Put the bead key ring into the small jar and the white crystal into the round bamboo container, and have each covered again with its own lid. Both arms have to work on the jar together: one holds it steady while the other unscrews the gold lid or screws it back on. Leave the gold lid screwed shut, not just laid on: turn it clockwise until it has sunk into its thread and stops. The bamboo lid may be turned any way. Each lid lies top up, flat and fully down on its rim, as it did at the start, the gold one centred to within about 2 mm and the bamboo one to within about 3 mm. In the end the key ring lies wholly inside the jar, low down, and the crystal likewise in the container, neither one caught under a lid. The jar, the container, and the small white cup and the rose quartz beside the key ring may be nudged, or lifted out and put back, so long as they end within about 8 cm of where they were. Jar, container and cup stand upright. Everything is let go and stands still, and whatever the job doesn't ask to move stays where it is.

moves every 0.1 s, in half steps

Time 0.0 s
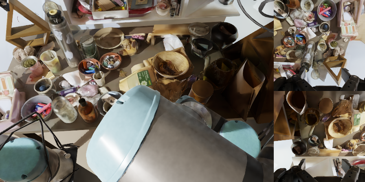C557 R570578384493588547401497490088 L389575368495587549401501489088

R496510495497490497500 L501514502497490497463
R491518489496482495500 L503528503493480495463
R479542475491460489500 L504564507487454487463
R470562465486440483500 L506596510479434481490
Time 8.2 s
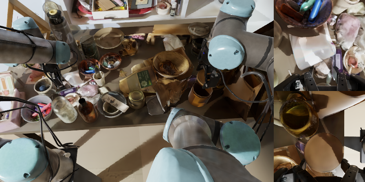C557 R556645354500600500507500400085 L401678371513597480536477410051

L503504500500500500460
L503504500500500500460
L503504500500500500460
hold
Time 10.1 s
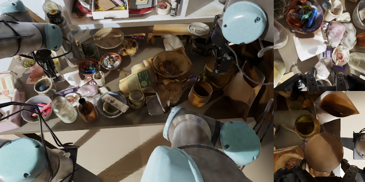C557 R560624357500600500507500400085 L400658370513597480537476410043

R589356553 L590344477501490504490
R600358560 L628376479501490507490
R605364563 L666414481501490507490
R609368565 L693442484501490507490
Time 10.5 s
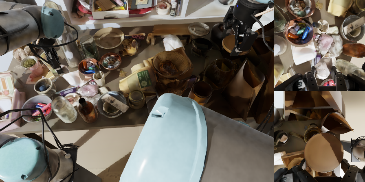C557 R571607364500600500507500400085 L414642367511597480541478412043

R594388557 L710462486501488507490
R578408547 L718472487501488507490
R553438532 L723478486500488506490
R532462520 L727480487501488504490
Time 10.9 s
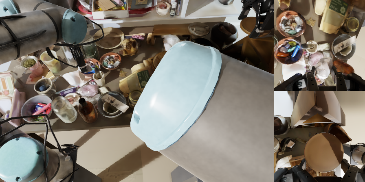C557 R581595370500600500507500400085 L440639366509598481546479414043

R519480510 L727482487501488504490
R509490505 L728482486502488506490
R504496502 L728484486501488507490
L728484486501488507490
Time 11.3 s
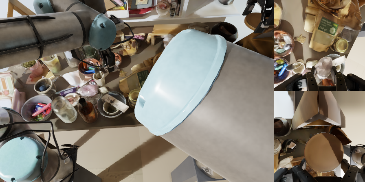C557 R583593371500600500507500400085 L467637365507598482551481416043

R496504498 L727484487501488507490
R496504498 L727484487501488507490
R496504498 L727484487501488507490
R496504498 L728484486501488507490
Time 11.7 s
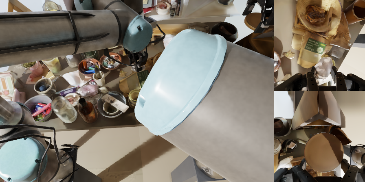C557 R583593371500600500507500400085 L494635364505598482556483419043

R496504498 L727490485500490506490
L726496480500490506490
L725510473500490506490
L723522467501490504490
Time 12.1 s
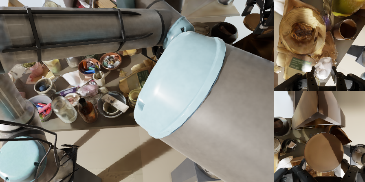C557 R583594371500600500507500400085 L522635362503598482560484421043

L719538460501492504490
L716550455501494504490
L697560455500494503490
L680568456
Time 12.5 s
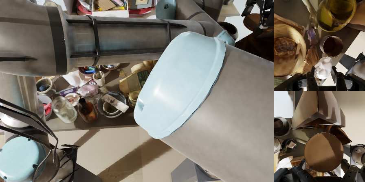C557 R583594371500600500507500400085 L547641357502598483562485423043

L635572468
L599574477
L559556487
L535536495
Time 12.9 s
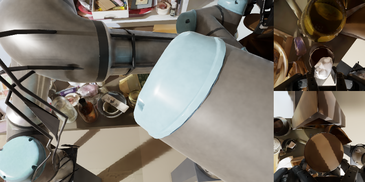C557 R583594371500600500507500400085 L561649353502598483563485424043

L519518497
L510508499
L506502500
hold
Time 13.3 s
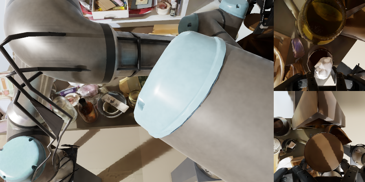C557 R583594371500600500507500400085 L562651353502598482563485424043

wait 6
L499502498501490502490
L499506498501482502490
L499510498500468503490
L502514499500458503490
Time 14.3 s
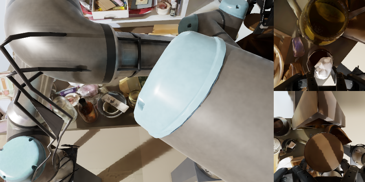C557 R583594371500600500507500400085 L562652353502598483568486428043

L502514499500450503490
L503516497500448503490
L502524499501456502490
L502532499500468500490
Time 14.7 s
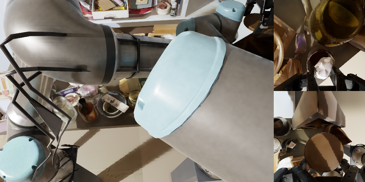C557 R583594371500600500507500400085 L563654353505599483582487444043

L502540499500480500490
L500546500500488500490
L499552498
L499554498
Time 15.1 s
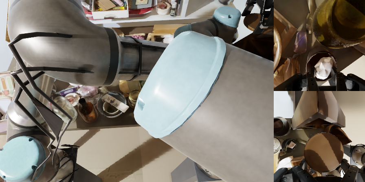C557 R583594371500600500507500400085 L563658353506599484585487449043

L499552498
L499550498
L499538498
L499526498
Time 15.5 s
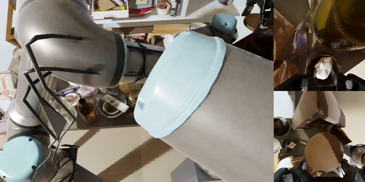C557 R583594371500600500507500400085 L563664353506599484585487450043

L499516498500500500514
L499510498500500500507
L499506498500500500507
L500504500500500500507
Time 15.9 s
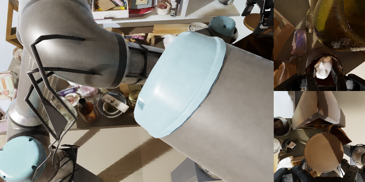C557 R583594371500600500507500400085 L563666353506599484585487450048

hold
hold
hold
hold
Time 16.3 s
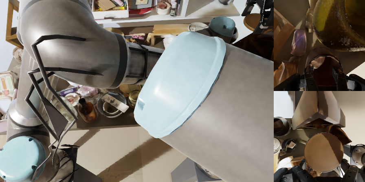C557 R583594371500600500507500400085 L563666353506599484585487450050

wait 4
L500480500
L500462500
L500430500
L500402500
L487396500502508499529
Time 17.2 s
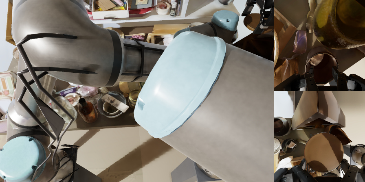C557 R583594371500600500507500400085 L563659353506599484585487450050

L473400499502516499529
R489514499 L436426496506538498529
R476528496 L404452494507558496528
R445564494 L365474491510580497514
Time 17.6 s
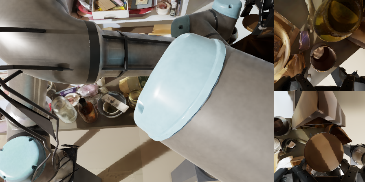C557 R582595370500600500507500400085 L557649353505599485578487438078

R419594490 L338488490513596497500
R393624488 L319494487515608496500
R373644486 L309498487515614496500
R364656484 L305500488515618496500
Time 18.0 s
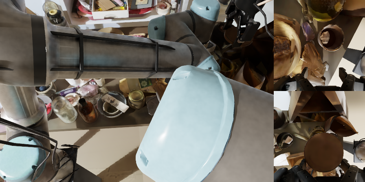C557 R570608369500600500507500400085 L536648351501599489544490411078

R357664482 L304500487515618496500
R360662482 L304502487515618496500
R361658481 L307502487513616494500
R384634483 L314516486512602495500
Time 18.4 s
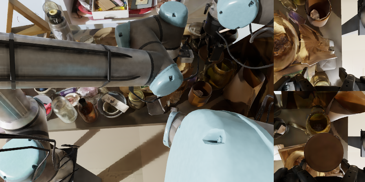C557 R553628368500600500507500400084 L513648349499600496497496400078

R405610486 L322530487512588495500
R437574490 L353540490507560496500
R461546494 L381546492506538498500
R479524497 L422536495504520499500
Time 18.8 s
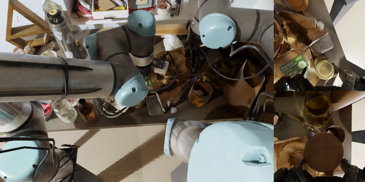C557 R544638366500600500507500400084 L494652348500600499468499405078

R490512498 L452526496502510499500
R496506498 L475514498
L486508499
L493504501
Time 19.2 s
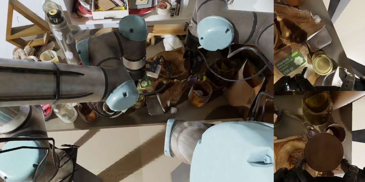C557 R543639366500600500507500400084 L490654348500600500465500406078

L497502500
hold
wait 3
R514510488 L502516499
R525522477 L503532497
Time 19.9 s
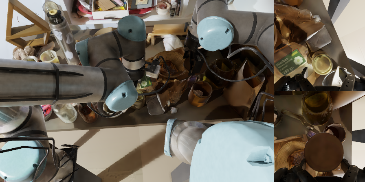C557 R544640366500600500507500400084 L490655348500600500465500406078

R548544452 L503552497
R567560434 L503564497
R570576431 L503562497
R567588434 L503554497
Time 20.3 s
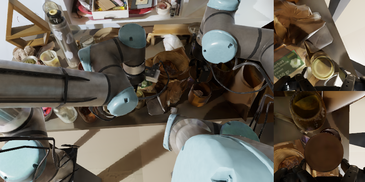C557 R550646359500600500507500400084 L490661348500600500465500406078

R548594452 L502538499
R530598467 L502524499
R516586482 L502514499
R508572491 L502506499
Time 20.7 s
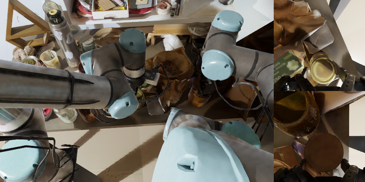C557 R555657354500600500507500400084 L490665348500600500465500406078

R503558495
R503544497
R502530499
R500518500
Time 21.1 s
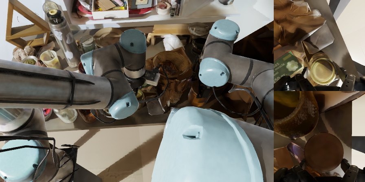C557 R556663354500600500507500400084 L490665348500600500465500406078

R500512500500498500514 L500500500500500500460
R500506500 L500500500500500500460
R500504500 L498500501500500500460
hold
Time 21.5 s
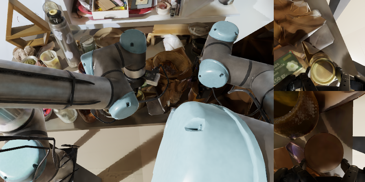C557 R556664354500600500508500400086 L490665348500600500465500406064

L498500501500500500460
L497500500500500500460
L497500500500500500460
hold
R492490499 L499480498
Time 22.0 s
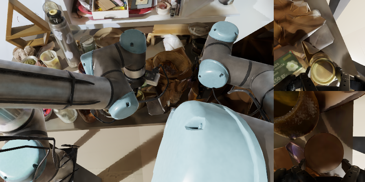C557 R556664354500600500508500400088 L490665347500600500465500406064

R483482499 L500462500
R482448500 L500424500
R483416504 L504392502
R476376512500500503500 L501370510
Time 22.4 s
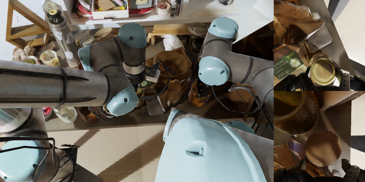C557 R554659354500600500508500400088 L490658347500600500465500406064

R470346520 L498356520
R441346539496498514500 L490358545
R416356555494496524500 L484364565
R382378578491492539500 L476384593
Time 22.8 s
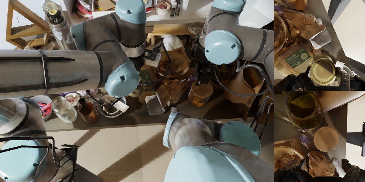C557 R548642358495600499509499400088 L489641352500600500465500406064

R358400593489488549500 L470400611
R338418602485484563500 L468418626
R324430608482482572500 L464430635
R321446601478480586500 L466444622
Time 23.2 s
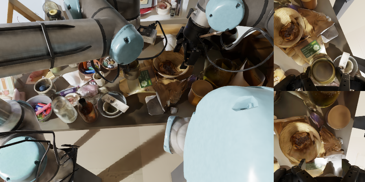C557 R529632370472596491516496401088 L485631366500600500465500406064

R323460591476476596500 L472454607
R337478574474476606500 L480468576
R351492562473474608500 L489480549
R369502549473476608500 L496488527
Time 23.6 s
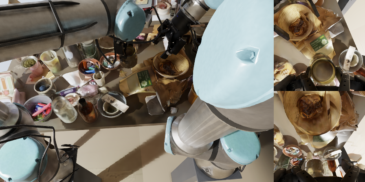C557 R509629378437574476529494405088 L482626376500600500465500406064

R383506544475478604500 L499494514
R406508534479482588500 L501496507
R427506528484486571500
R451504520487492547500
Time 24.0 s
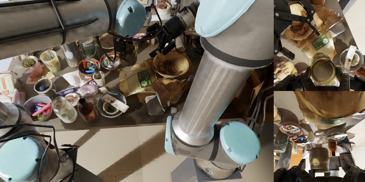C557 R497630382417543464539498408088 L482626378500600500465500406064

R470502514493496529500
R484500508496498514500
R491500505498500507500
R495498504
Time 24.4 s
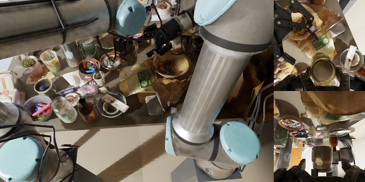C557 R494630383414534462541500409088 L482626378500600500465500406064

hold
hold
hold
hold
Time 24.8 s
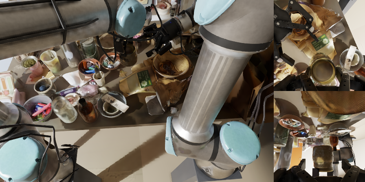C557 R494630384414534462540500409088 L482626378500600500465500406064

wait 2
R483508489
R466516479502498499500
R439528465
R419534456
R416534456
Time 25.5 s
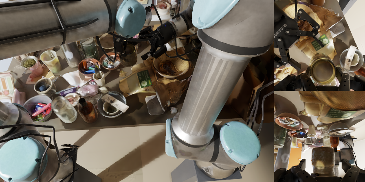C557 R487633381414534461541500409088 L482626378500600500465500406064

R421532459
R443522469
R465514480
R480508488
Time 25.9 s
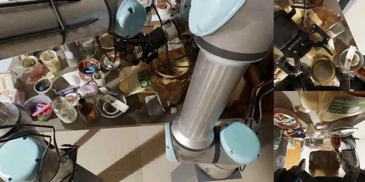C557 R480636377415535461541500409088 L482626378500600500465500406064

R491504492
R496502495500500500460
R497502497500500500460
R499502498500500500460
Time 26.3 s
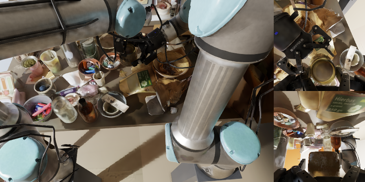C557 R479636376415535461541500409083 L482626378500600500465500406064

hold
R500500500500500500460
R500500500500500500460
R500500500500500500460
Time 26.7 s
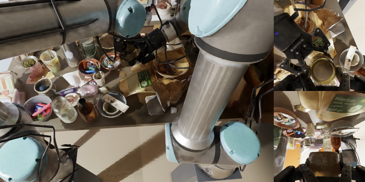C557 R479636376414535461541500409066 L482626378500600500465500406064

R500500500500500500460 L500500500500488503490
L500500500500478503490
L500500500501454502490
L499500498501436502490
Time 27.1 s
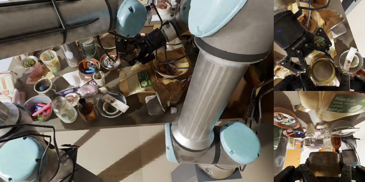C557 R479636376414535462541500409066 L482626378500600500474500404064

L499500498500420500490
L500500497500410500490
L500500497500404500490
L500500497500402500490
